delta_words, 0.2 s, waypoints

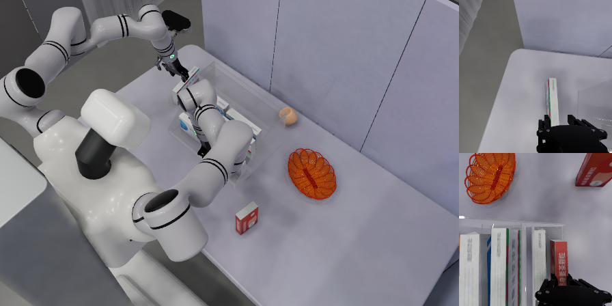R -57 1239 766, 11 99 10, -67 15 -72, 20. L -174 1195 1044, 11 96 24, 84 4 -54, 41. Camera 1315, 0 85 53, 100 1 0

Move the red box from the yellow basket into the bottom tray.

R down 2 tipaway 0 open 15 L right 0 open 1
